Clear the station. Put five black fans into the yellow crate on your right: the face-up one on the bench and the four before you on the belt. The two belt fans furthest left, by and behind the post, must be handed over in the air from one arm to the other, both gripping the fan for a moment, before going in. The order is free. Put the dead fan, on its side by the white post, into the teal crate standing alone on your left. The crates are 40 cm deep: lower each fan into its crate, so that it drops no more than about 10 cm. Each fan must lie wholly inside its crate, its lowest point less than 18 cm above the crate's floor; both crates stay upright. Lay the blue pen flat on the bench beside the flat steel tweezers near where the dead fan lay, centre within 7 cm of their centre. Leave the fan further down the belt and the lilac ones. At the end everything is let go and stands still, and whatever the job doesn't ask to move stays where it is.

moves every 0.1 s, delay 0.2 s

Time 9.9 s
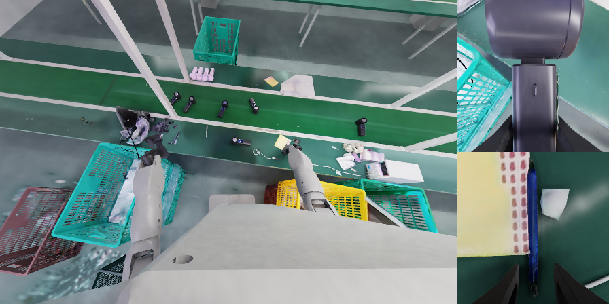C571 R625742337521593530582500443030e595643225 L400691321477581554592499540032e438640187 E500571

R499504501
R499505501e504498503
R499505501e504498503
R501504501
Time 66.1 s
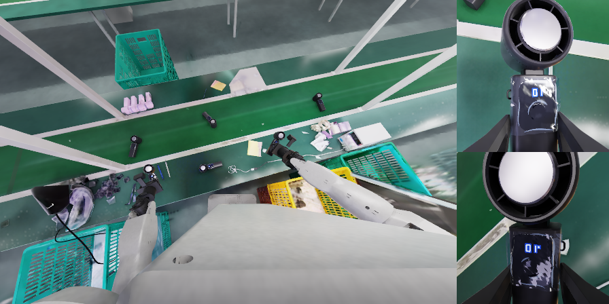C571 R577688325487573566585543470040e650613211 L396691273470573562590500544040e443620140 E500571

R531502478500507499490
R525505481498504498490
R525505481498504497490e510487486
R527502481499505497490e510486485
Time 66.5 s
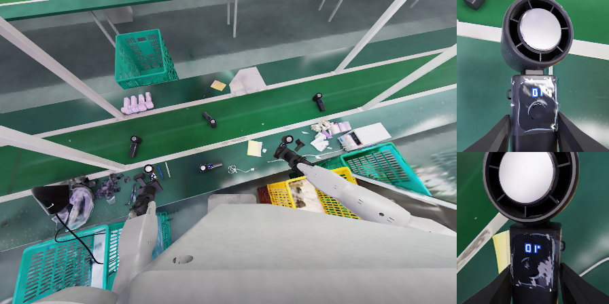C571 R588688319493574567583542463040e655606206 L396691273470573562590500544040e443620140 E500571

R531501478499507497490
R524507478497504497490
R523506478497504497490
R526502480498505497490
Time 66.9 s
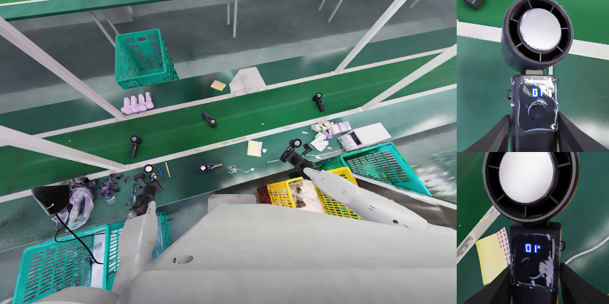C571 R598688313501574567581538456040e659600202 L396691273470573562590500544040e443620140 E500571

R532500477498506496490
R525503482498504496490
R523504479497504496490
R525503478497505496490
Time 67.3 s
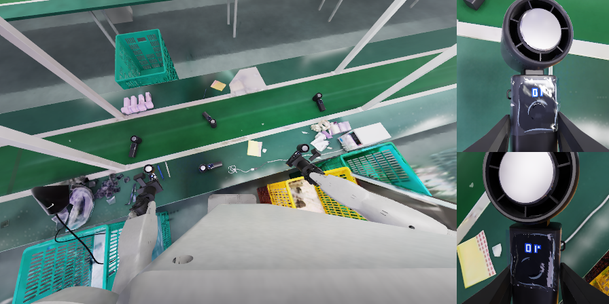C571 R608688306508576565579534450040e664592200 L396691273470573562590500544040e443620140 E500571

R531501476497506495490
R525503481498504496490
R523503480497504496490
R525503477496505496490
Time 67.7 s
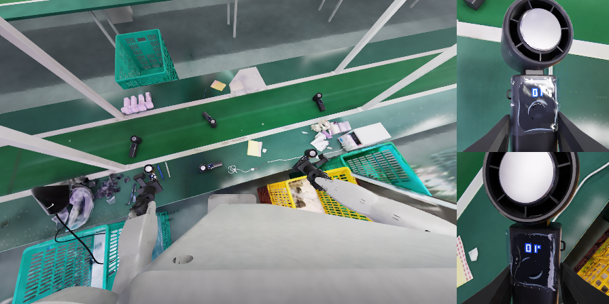C571 R617689299517577561577528442040e667584199 L396691273470573562590500544040e443620140 E500571

R530501475496506495490
R525501482498503495490
R523503480497503495490
R526503477496505495490
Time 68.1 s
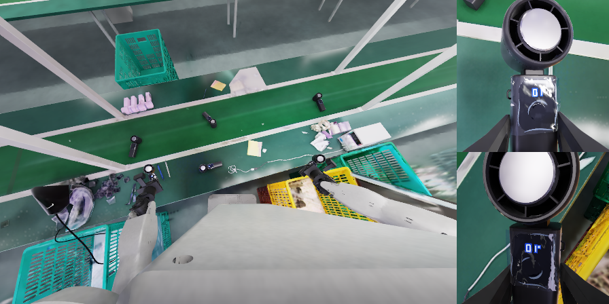C571 R627689291525579556573522436040e670577200 L396691273470573562590500544040e443620140 E500571

R530502474496506495490
R524502481496504495490
R523502480496503495490
R526502478496504495490
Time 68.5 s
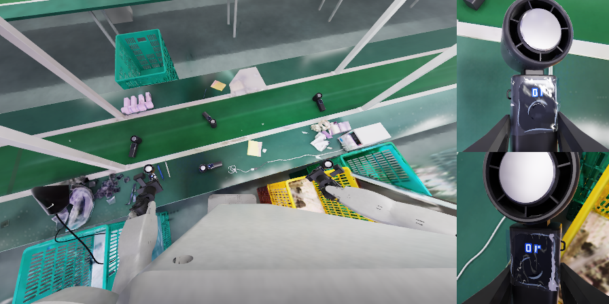C571 R636689283533579551570515430040e673569202 L396691273470573562590500544040e443620140 E500571

R531501474496505494490
R523502481496504495490
R522502481496504495490
R526503476496505495490
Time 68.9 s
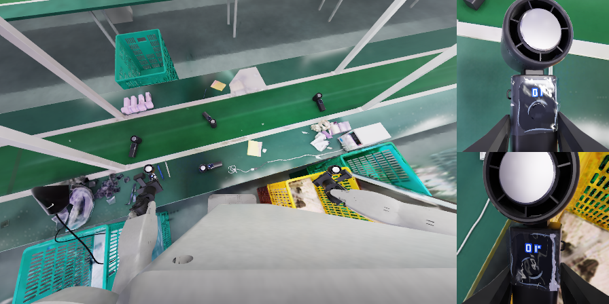C571 R645689275541579545566508425040e675562205 L396691273470573562590500544040e443620140 E500571

R531501475496505494490
R525501481496503495490
R520501484496503496490
R517502485497503497490
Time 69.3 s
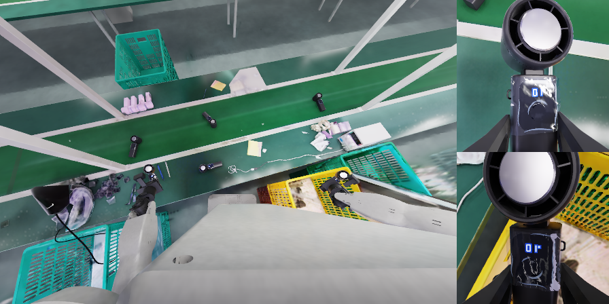C571 R653689268549579538561501421040e675558207 L396691273470573562590500544040e443620140 E500571

R517501486498503496490
R515501488498502497490
R512502489498502498490
R511502491498501498490
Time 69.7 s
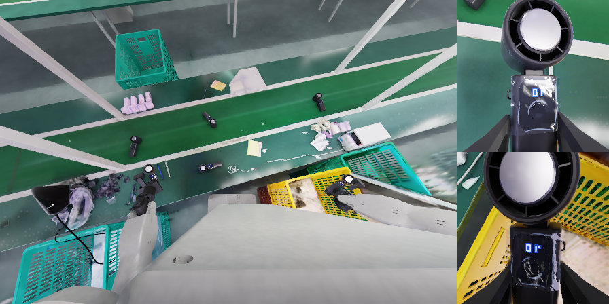C571 R659689263553578534558496419040e676555209 L396691273470573562590500544040e443620140 E500571

R509502493499501498490
R508501493
R509501493499501498490
R509501493498501498490
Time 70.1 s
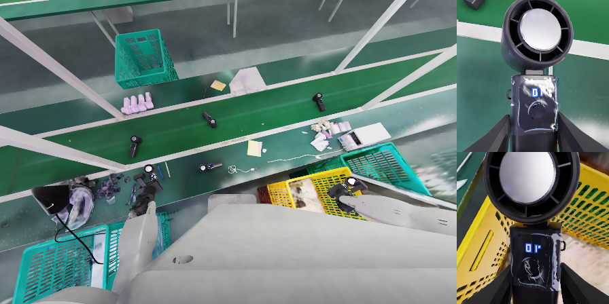C571 R662689260555578531556494417040e676553210 L396691273470573562590500544040e443620140 E500571

R507502495
R505501496
R504502497
R503501498
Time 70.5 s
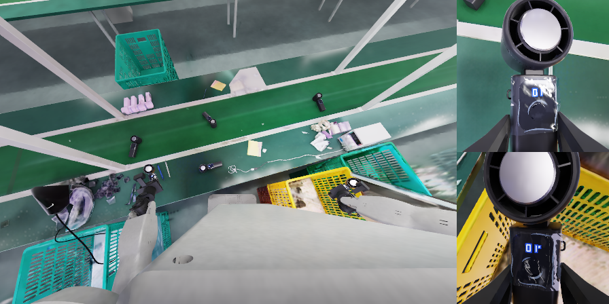C571 R664689258556577530555492417040e676552210 L396691273470573562590500544040e443620140 E500571

R502502498
R502502498
R502502498
R501502498
R501501500
hold
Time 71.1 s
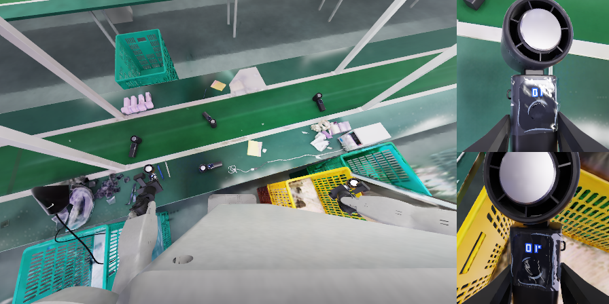C571 R664689258556577530555492417040e676553210 L396691273470573562590500544040e443620140 E500571

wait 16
R498514499499500502490
R497526498497500505490
R495538495496501507490
R492541496497501509490
R493538499498501508490
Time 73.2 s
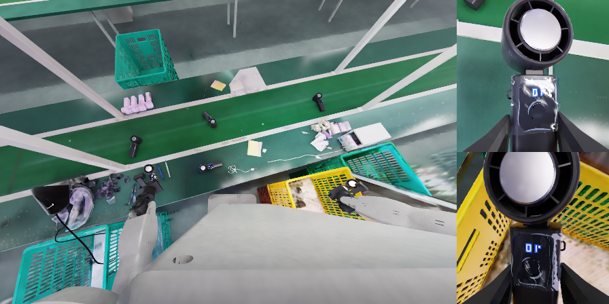C571 R665695256554580526555490417040e676556207 L396691273470573562590500544040e443620140 E500571

R495537500497501507490
R494538501497500508490
R494540501497500509490
R494527500498501506490
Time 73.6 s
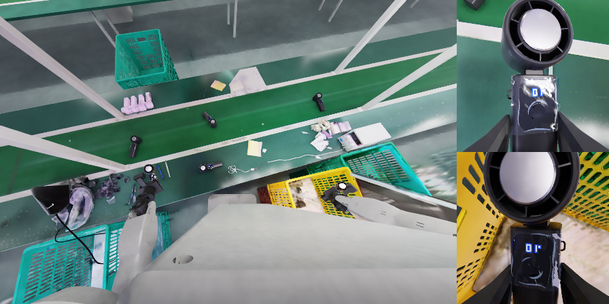C571 R663709255545586522556491418040e673568199 L396691273470573562590500544040e443620140 E500571

R495527500498501505490
R494533500497500507490
R493540502497500508490e481541482
R494528501498501505490e485530485
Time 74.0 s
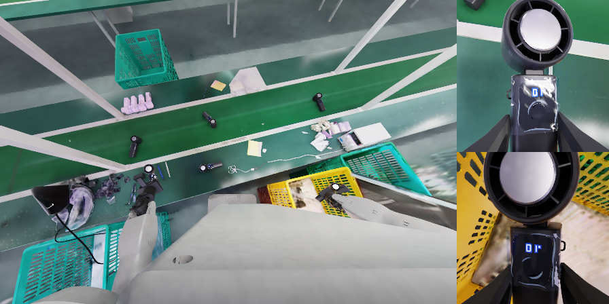C571 R662720254538591518557493418040e669578194 L396691273470573562590500544040e443620140 E500571

R492529497498501506490
R492535494496500508490
R494541498496501508490
R494527503499501505490
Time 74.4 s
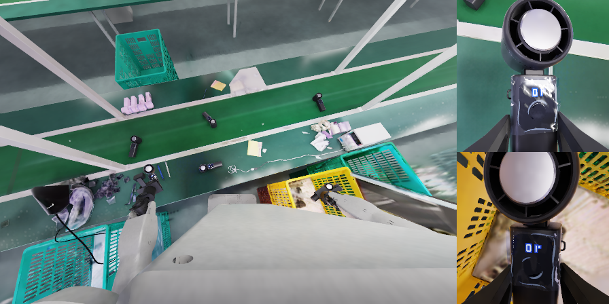C571 R661732254530594514557494418040e664589190 L396691273470573562590500544040e443620140 E500571

R493526505499500506490e483528495
R492532503497499508490e479532497
R495541499496501508490
R491529498498501506490
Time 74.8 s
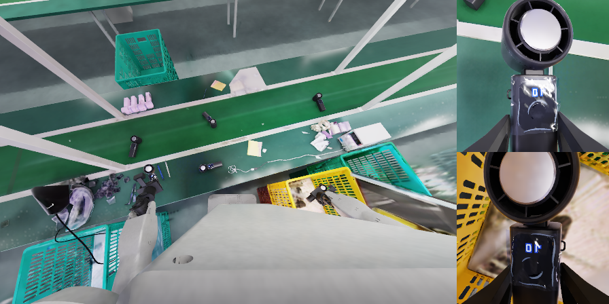C571 R660743254521597510558496418040e658599189 L396691273470573562590500544040e443620140 E500571

R490528500498500506490
R490533503498500508490
R497538503496501507490
R492539504497501508490
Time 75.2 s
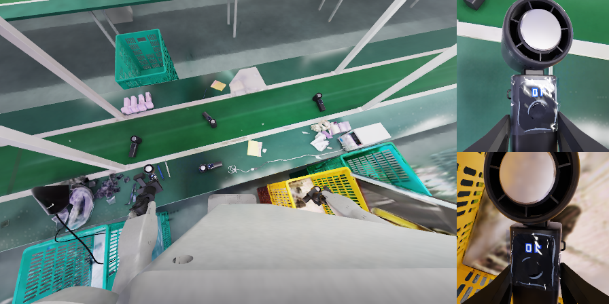C571 R658755251512599506558498419040e651609191 L396691273470573562590500544040e443620140 E500571

R490540503497500508490
R490527504499500505490
R492522504499500503490
R494522503499500503490
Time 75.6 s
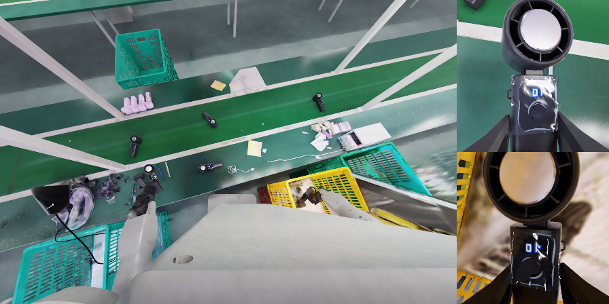C571 R658769251504600501557499418040e642620197 L396691273470573562590500544040e443620140 E500571

R500526502
R495527504
R491526505
R490526504
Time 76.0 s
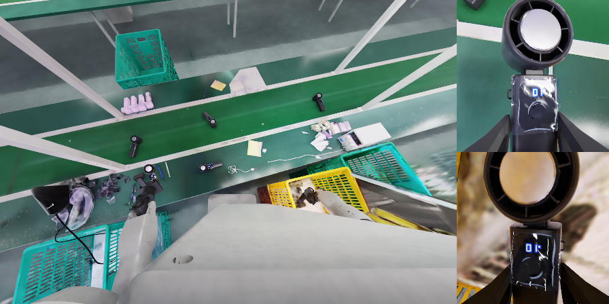C571 R660777251503600500557498418040e634627204 L396691273470573562590500544040e443620140 E500571

R491516505500500502527
R493507504500500501527
R495502503501500501525
R499502500500500500506
